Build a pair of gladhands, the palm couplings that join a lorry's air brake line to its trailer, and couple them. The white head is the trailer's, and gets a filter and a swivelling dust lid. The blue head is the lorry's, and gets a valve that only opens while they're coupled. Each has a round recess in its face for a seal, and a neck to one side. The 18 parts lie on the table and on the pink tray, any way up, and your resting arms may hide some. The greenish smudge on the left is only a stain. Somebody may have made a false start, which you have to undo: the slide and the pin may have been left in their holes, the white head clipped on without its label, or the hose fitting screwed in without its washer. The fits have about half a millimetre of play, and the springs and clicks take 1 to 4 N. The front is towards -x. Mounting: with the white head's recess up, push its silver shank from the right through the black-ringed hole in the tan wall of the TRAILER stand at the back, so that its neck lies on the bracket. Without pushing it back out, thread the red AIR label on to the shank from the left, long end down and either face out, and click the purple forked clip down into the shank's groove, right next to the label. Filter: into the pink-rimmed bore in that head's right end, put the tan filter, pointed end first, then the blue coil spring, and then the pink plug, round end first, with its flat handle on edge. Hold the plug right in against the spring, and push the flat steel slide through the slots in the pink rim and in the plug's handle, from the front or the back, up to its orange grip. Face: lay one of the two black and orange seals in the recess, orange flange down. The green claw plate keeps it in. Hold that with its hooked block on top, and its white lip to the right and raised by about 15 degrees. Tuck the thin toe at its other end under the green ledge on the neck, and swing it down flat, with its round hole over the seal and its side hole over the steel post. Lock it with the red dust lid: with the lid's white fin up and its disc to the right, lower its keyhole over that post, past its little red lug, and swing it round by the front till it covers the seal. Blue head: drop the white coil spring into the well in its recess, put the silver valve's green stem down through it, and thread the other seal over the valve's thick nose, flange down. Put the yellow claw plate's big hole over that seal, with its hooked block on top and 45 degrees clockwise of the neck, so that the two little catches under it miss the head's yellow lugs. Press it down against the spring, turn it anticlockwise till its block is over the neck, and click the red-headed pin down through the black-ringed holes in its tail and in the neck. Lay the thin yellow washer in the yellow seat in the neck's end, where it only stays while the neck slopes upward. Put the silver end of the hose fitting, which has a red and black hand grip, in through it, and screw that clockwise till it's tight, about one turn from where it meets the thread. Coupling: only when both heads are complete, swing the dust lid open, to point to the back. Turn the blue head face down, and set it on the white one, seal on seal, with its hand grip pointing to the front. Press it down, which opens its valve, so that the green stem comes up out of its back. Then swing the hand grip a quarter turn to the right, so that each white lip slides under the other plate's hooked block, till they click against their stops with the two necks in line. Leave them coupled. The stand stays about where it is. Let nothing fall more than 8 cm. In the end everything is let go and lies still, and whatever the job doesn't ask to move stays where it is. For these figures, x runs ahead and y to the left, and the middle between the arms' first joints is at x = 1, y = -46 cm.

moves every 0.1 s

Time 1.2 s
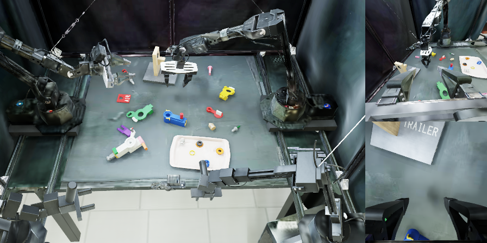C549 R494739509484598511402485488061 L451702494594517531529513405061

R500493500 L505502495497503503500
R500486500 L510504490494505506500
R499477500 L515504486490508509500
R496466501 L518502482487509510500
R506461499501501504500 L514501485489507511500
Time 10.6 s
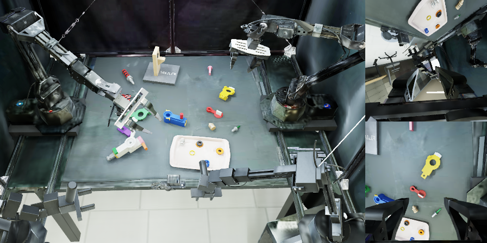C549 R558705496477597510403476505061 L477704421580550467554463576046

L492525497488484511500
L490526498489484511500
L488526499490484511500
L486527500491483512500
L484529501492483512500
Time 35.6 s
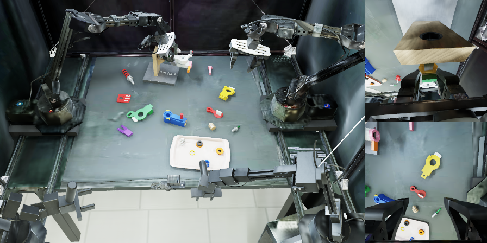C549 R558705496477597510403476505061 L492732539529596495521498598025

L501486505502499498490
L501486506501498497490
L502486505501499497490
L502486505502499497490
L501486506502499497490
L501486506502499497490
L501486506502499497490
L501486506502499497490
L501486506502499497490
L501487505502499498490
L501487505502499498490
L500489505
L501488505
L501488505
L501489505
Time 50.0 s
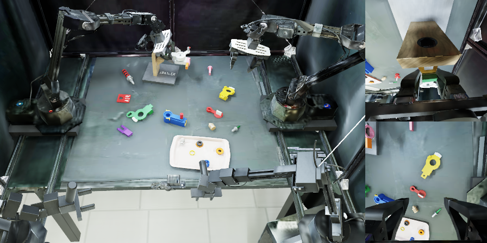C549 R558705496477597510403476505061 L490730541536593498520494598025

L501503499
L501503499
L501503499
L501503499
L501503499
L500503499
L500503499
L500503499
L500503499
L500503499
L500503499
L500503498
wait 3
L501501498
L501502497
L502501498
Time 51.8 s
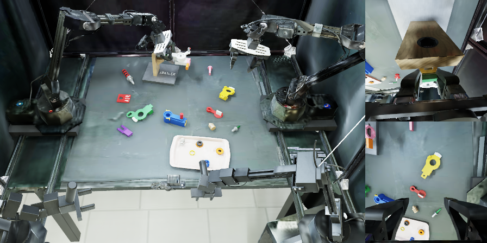C549 R558705496477597510403476505061 L491731541536593498520495598025

L502501498
L503500498
L504500498
L501500500
L499500500
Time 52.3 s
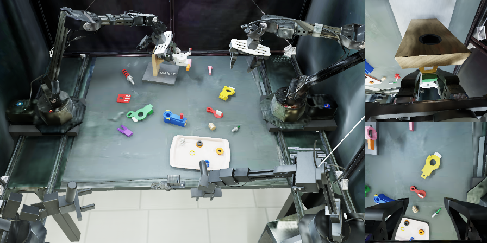C549 R558705496477597510403476505061 L491731540536593498520495598025

L498499500
L497499501
L497499501
L497499501
L497499500
L497499500
L498500500
L498500500
L498499500
L498499499
L498500500
L498499500
L498499500
L498498500
L498498500
L498498500
L499498500
L499498500
L499498500
L499498500
L499498500
L499497501
L499497501
L499497501
L499497501
L499497501
L499497501
L499498501
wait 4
L500499501
L500498501
L499499501
L499499501
L499499501
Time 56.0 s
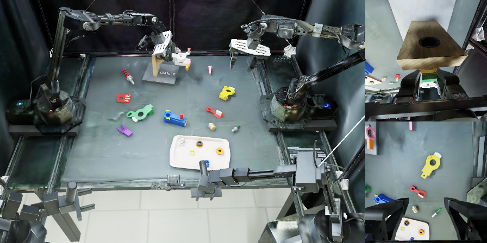C549 R558705496477597510403476505061 L491731540536593498520494598025

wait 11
L500499500
L499499501
L498500501
L497499501
L497500501
L496501501
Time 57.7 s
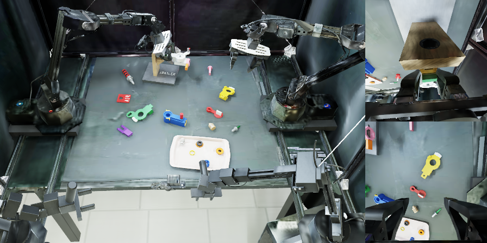C549 R558705496477597510403476505061 L490731540536593498520495598025

L497501502
L496501501
L497500501
L498501501
hold
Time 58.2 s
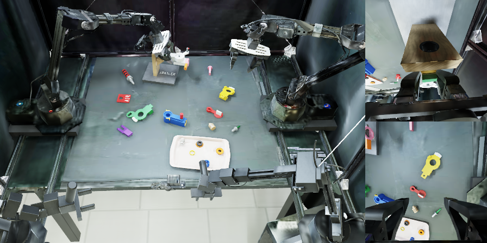C549 R558705496477597510403476505061 L489731541536593498520494598025

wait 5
L497500501
L494501501
L493500502
L493500502
L492500502
L492500502
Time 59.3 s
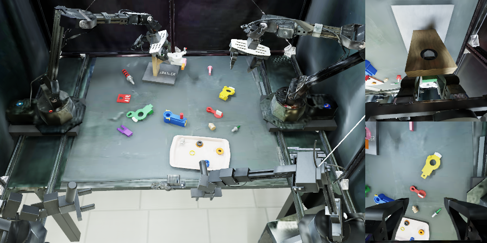C549 R558705496477597510403476505061 L486731541536593498520495598025

L492500502
L493500501
L493500501
L491501502501500501490
L491502502
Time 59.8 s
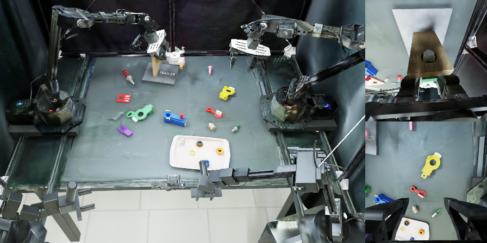C549 R558705496477597510403476505061 L484730541537593498520494598025

L492502503
L493502502
L494502503
L494502503
L494503503
L494502503
L494503503
L494503503
L494502503
L494501503
L494502503
L495501503
L494502503
L494502503
L495501503
L495501503
L495502502
L497502502500499503490
L498503501500499503490
L499503500500499503490
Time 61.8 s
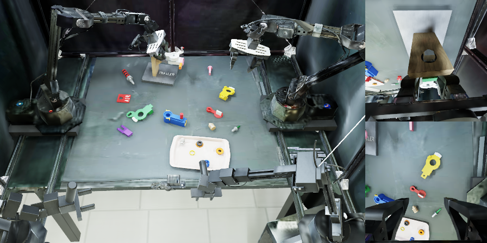C549 R558705496477597510403476505061 L483730541536593499520493598025

L500503501
L500502501
L501503501
L501503500
L501503501
L501503500
L501502500
L501503500
L501503500
L501503500
L501502500
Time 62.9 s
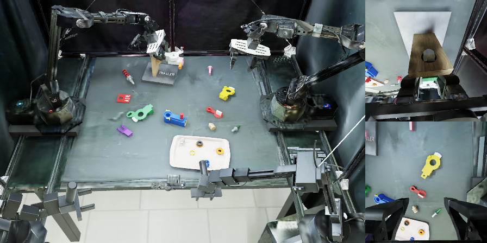C549 R558705496477597510403476505061 L483730541535594499520493598025

L501502501
L501503500
L501502501
L501502501
L501503500
L501503501
L501502500
L501503500
L501503500
L501503501
L500504500500500502490
L500503501
L499504500500500502490
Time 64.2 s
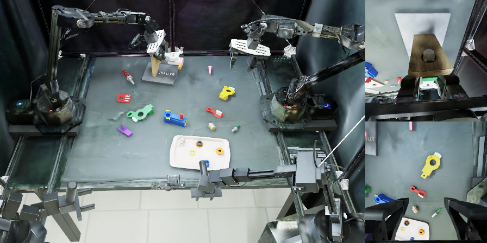C549 R558705496477597510403476505061 L483731541533594500520494598025

L498503500
L498503500
L497503500
L496503500
L495503500
L494504500
L495503501
L495503501
L495503501
L495503501
L495503501
L495503501
L495502501
L495502501
L496503501
L495502501
L495503501
L496502501
L496502501
L496502501
L495503500
L495503501
L495503501
L495502501
L496502501
L495502501
L496501501
L496501501
L495501501
L495500500
L495501501
L495501500
L495502500
L495501501
L495500501
L495501500
L495501501
L495501501
L495501501
L495501501
L495501500
L495501500
L495501500
L495501500
L495501500
L495501501
L495501501
L495500500
L495502500
L498501500
L501500499500500500490
L501500500
L501500500500500500515
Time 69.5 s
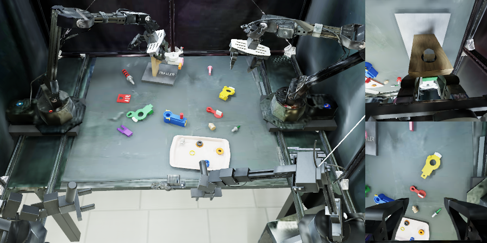C549 R558705496477597510403476505061 L483731541533594500519493598026

L501500500500500500515
L501500500500500500513
hold
hold
hold
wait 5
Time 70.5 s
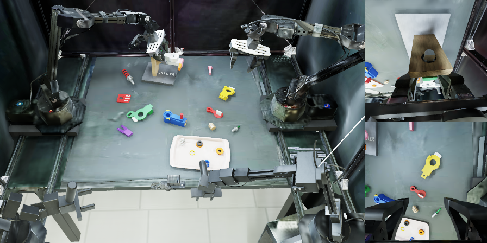C549 R558705496477597510403476505061 L482731541533594500520493598039

R494504506502495501460 L501493500
R487507511504490501460 L501485500
R480511517505484501460 L501479500
R475513519506481501471 L501474500
R472512522507481501485 L500471499
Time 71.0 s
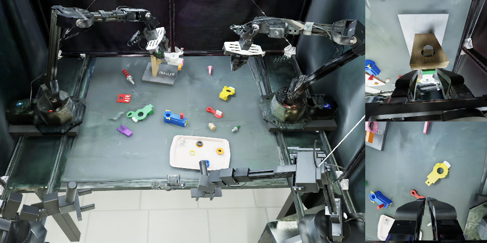C549 R552710501475596511404477485001 L482727541531595499520495598039

R470510522508480502500 L499470498
R473508520507482502500 L490471490501499501521
R477507518506485502500 L480471482501498503521
R479505516505487502500 L474474476501498504512
R479504516505487503500 L471486471500499505500
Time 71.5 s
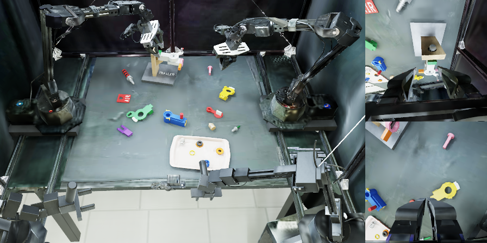C549 R541716510472595513413480455000 L475716537528596500517495598059

R479504516505487503500 L469496468500499506500
R479504516505487503500 L468502467499499507500
R478503516505487503500 L468508468500499507500
R478503516505487503500 L468513469499499507500
R478503516506487503500 L469515470500499507500
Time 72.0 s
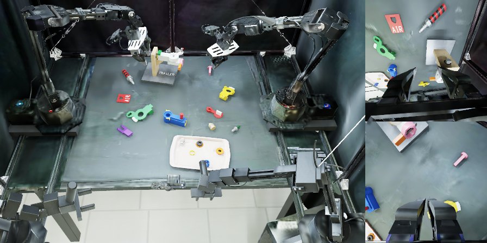C549 R534720517468594513425484435000 L461718525518598501515497599059

R479503516506487503500 L470518471500498506500
R479503515505487503500 L471521472499499506500
R479502516505487503500 L472524472499499506500
R478502516505487503500 L473526474499499506500
R478502517505488503500 L473529474499499506500
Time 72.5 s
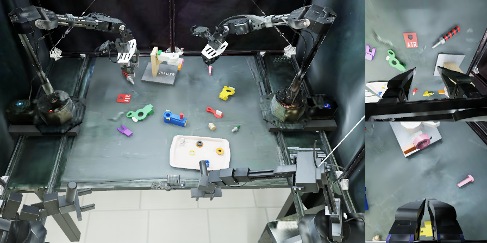C549 R526724523465593512442489419000 L448727515510599501511498599059

R478501517505488503500 L473530475499499506500
R478502516506487503500 L474532476500499506500
R478501516506487503500 L475534477500499506500
R479501515505488503500 L477534478499500506500
R485497511503493503500 L484524484499501504500
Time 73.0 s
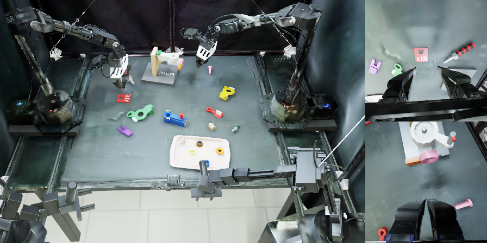C549 R518728529463592511460495408000 L439739507504600502509498600059

R484498512503492503500 L488524489499501503500
R482498514504490503500 L490526491499500503500
R481499514505490503500 L490527491499500504500
R484496511504493504500 L491523491499500504500
R485495509503496504500 L493515492499501503500
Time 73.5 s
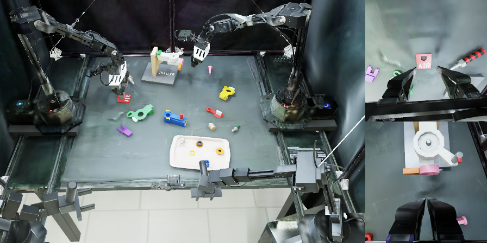C549 R512731533461592509474499403000 L437746506503600502508497600059

R486492508502498504500 L494510494498501503500
R487492506501498503500 L495507494498501503500
R488491506501498503500 L494507494498500503500
R488491505502499503500 L495507495
R489491505502499503500 L495507495
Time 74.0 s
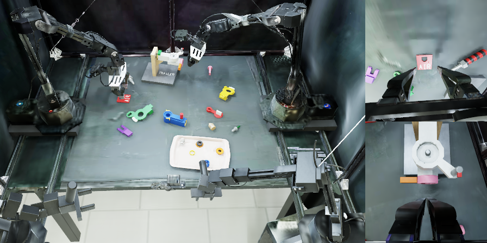C549 R508732535460591509478500402000 L436747505502600502508498600059

R489491505502498503500 L495506495
R491490503501499502500 L495506495
R493489501 L495506495
R495489500 L495506495
R495489500501500503500 L495506495
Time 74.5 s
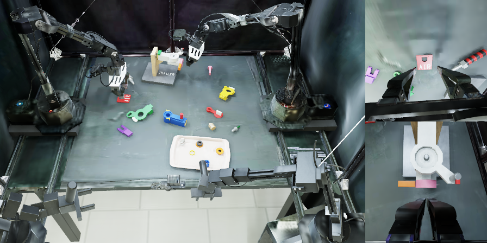C549 R507732536460591509479501402000 L436747505502600502508498600059

R496490500501500503500 L495506495
R495489500501500503500 L495506495
R496490500501500503500 L495506495
R496490500501500503500 L495506495
R496490499 L496504495
R496490500 L497503496
R496490500 L499502498
R496490500501501503500 L499501498
R496490500501501503500
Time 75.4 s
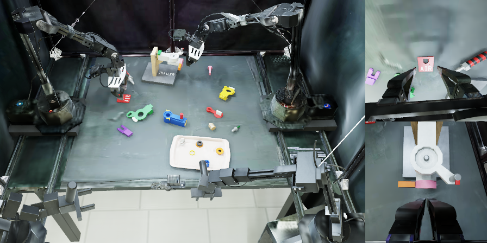C549 R507732537460591509480501402000 L435748505500600501509499600059

R496490500
R496491499
R496490499
R497491499
R497491499
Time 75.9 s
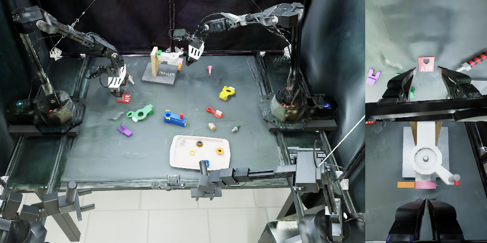C549 R507732537460591509479501402000 L435748504500600501509499600059

R497491500
R497491500
R495491500 L500506500
R493491502 L500510500
R490491503 L500513500
R489492502 L500514500
R492493501500500501500 L500509500
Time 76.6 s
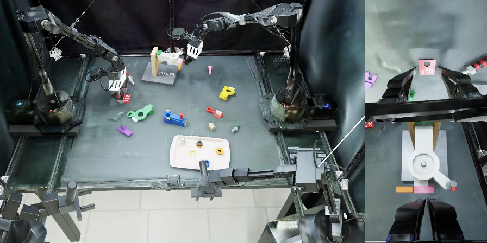C549 R505731538459591510478501402000 L435752504500600500509500600059

R493493499 L500508500
R493492499 L500508500
R494492500 L500509500
R495493500 L500506500
R494493499 L500503500
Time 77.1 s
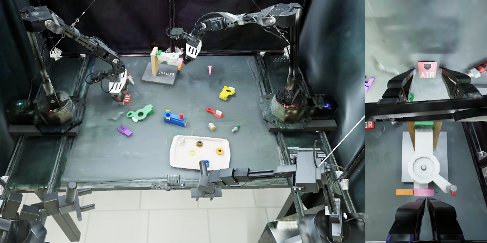C549 R504731538460591510479501402000 L435755504500600501508499600059

R492493499 L499503500
R492493499 L500503500
R492493500 L500502500
R493493500
R495492500 L499503500
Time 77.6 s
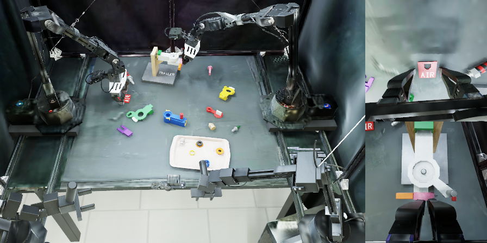C549 R503731538460591510479501402000 L435755504500600501508499600059

R496492499 L500502500
R496493499 L500502500
R496493499 L500502500
R496493499 L500502500
R496493499 L500502500
R496493499 L500502500
R496493499 L499503500
R496493499 L499503500
R497494498 L500502500
R498495499
R498495499 L500502500
R498495499 L500502500
R498495499 L500502500
R498495499 L500502500
R498495500 L500502500
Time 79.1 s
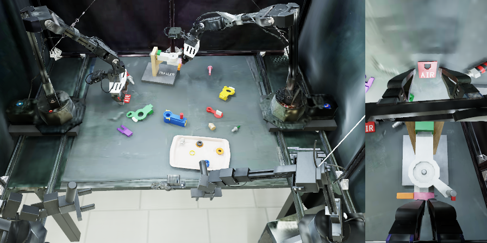C549 R502731538459591509479501402000 L435755504500600501508499600059

R499496499 L500502500
R500498500 L500502500
R500498501 L500502500
L500502500
R500498501 L500502500
R500498501 L500502500
L500502500
R501498501 L500502500
L499503500
L500502500
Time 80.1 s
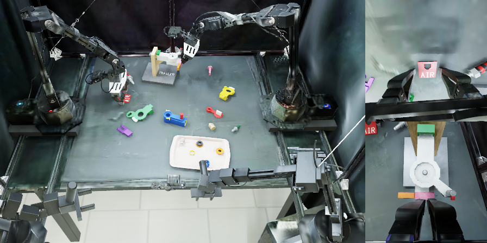C549 R501730538458590510479501402000 L435755504500600501508499600059

hold
L500502500
hold
L500501500
L500501500500500500460
R501502501 L499502499500500500460
L500501499500500500460
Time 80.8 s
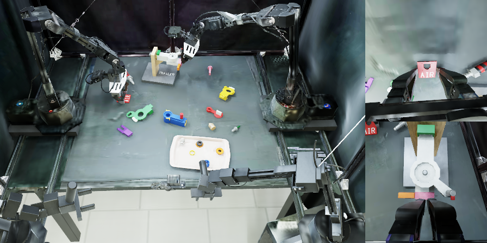C549 R501729538458590510479501402000 L435755504500600501509499600048

L500501499500500500460
L500501499500500500460
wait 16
L500494499
R499501501 L500487500
L503473505504504495490
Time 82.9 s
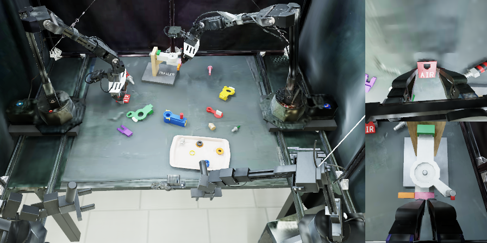C549 R501729538458590510479501402000 L435753503500600501509499600048

R498500500 L508462511508508491490
R498500500 L509466511508508491490
R498500500 L508472513510509490490
R498500499 L510473517513511488490
R498501499 L511472519515513487490
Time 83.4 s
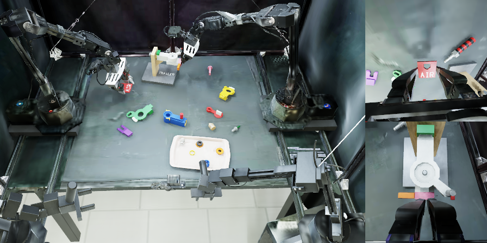C549 R501729538459590510479501402000 L439741508516598513521483596048

L511472519516514488490
L510472520517513489490
R498500499 L509472521517513489490
R498500499 L509471521517513490490
R498500499 L509470521518513490490
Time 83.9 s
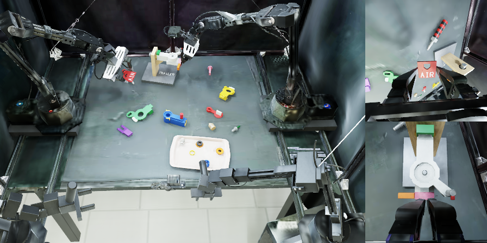C549 R501729538459590510479501402000 L443730515537588529535458583048

L508470519519513491490
L508469518519513491490
L508468517520513492490
L507469517520512493490
L507468516520512494490
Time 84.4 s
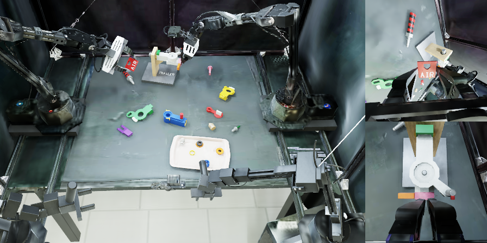C549 R501729538459590510479501402000 L447718521554573542543433561048

L507468515521512494490
L507468514521512494490
L506467513522512495490
L506467512522511496490
L506468511522511496490
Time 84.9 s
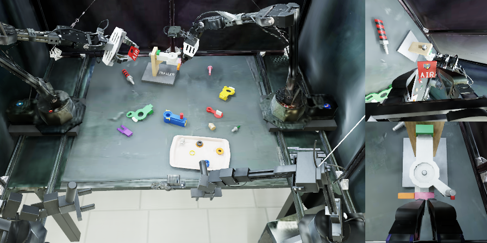C549 R501729538459590510479501402000 L451706525568555549545416531048

L505469510523512497490
L505469510523511498490
L505470508523511498490
L505470508523510498490
L506471507524510499490
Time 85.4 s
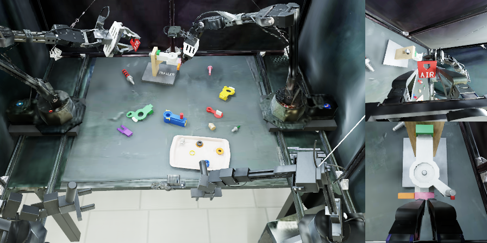C549 R501729538459590510479501402000 L453696527578538550544410499048

L506473506523509499490
L506473505523509499490
L505474506522509499490
L506475506523509500490
L507477506524509501490
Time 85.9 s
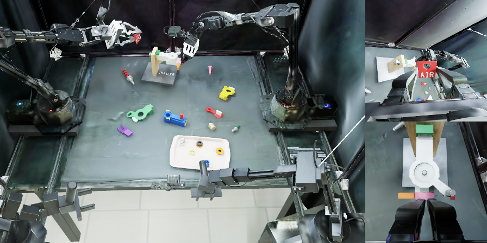C549 R501729538459590510479501402000 L456687528586521547541417462048

L508479506524510502490
L509479506524510502490
L509480507524509502490
L509481507524509502490
L510485507523510502490
